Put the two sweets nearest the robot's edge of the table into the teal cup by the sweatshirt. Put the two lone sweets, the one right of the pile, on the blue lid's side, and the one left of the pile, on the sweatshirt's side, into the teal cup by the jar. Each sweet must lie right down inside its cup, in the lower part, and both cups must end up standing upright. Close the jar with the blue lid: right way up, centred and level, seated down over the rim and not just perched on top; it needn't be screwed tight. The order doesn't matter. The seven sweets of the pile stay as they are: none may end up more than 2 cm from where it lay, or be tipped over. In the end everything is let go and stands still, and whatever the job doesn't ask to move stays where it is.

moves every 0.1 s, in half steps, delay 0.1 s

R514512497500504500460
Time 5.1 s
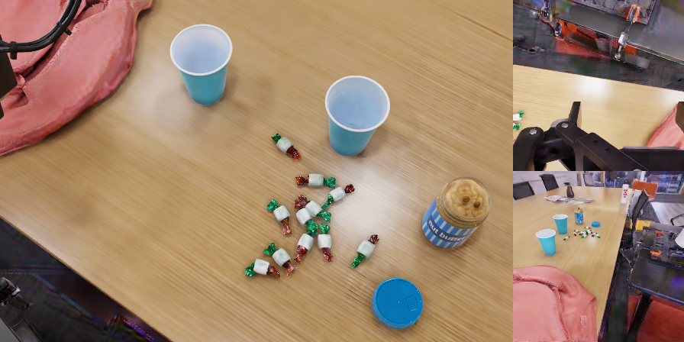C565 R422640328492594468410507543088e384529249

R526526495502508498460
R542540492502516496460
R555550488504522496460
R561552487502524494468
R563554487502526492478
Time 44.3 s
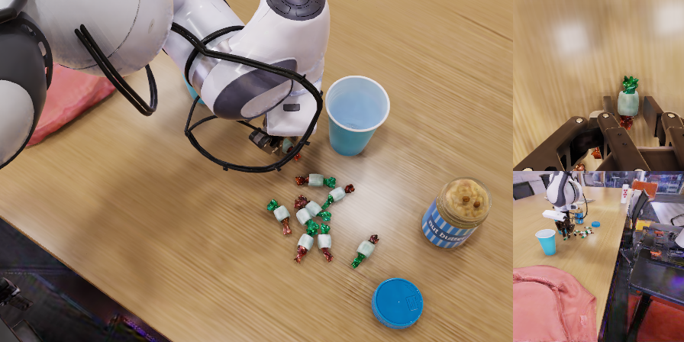C565 R509729365499600500571501571034e438588310

R502512502
R502508504
R502502504
R502500504
hold
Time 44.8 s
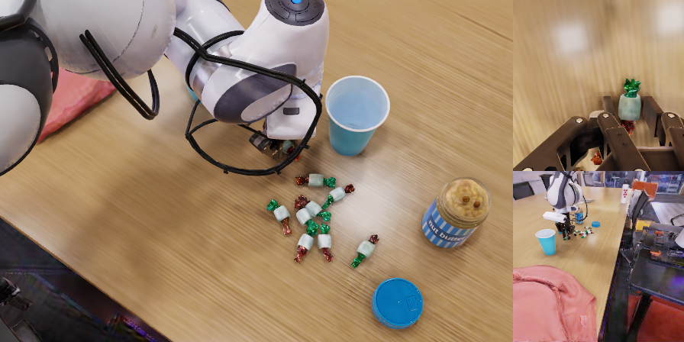C565 R509731366499600500571501571034e439589310

hold
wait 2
R502500500500498500466
R502502500500498500466
R500500500500498500470
R500500500500500500479
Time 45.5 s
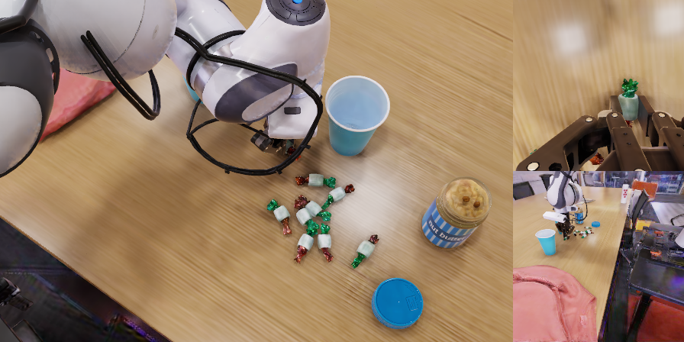C565 R509731366499600500570500571018e439589310

R500482500500500500482
R500464500500500500482
R500428498500500500482
R498394496
R496360490498484502490
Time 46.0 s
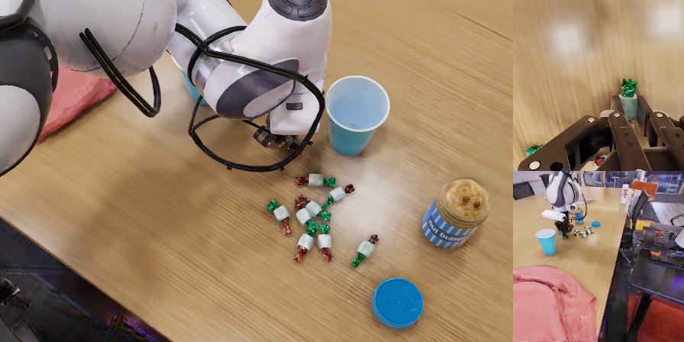C565 R511726368501600502570498571018e438586309

R489338479494468504490
R493332472492456504490
R499334466492450502490
R518364463492448502490
R532394463492446502490
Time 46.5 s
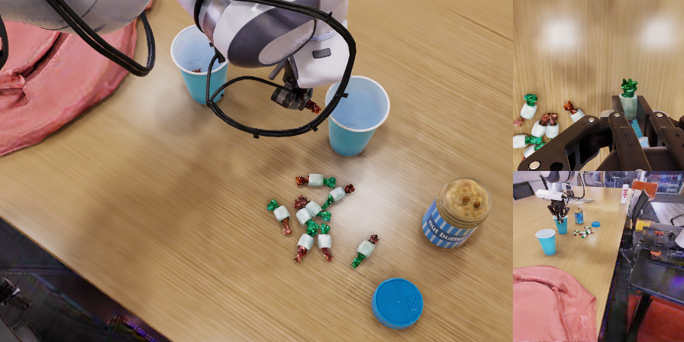C565 R516699371501600504550496587018e437574304

R547440468492446504490
R559474479492446502490
R545494486492462502490
R544512492492466502490
R540524498492470502490
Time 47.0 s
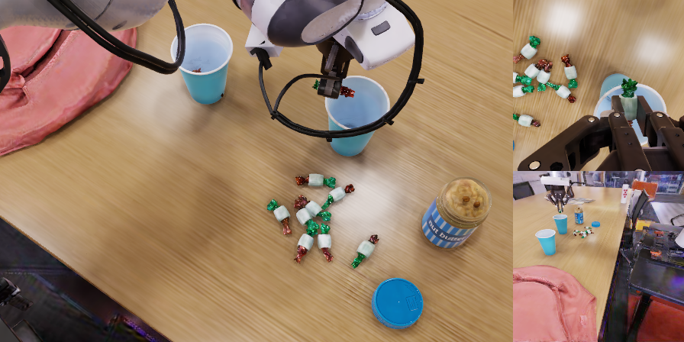C565 R525691367500600503523497597018e440573299

R540526502492470500490
R538522500492474500490
R528516497492482500490
R522512497492482500490
R518508497492482500490
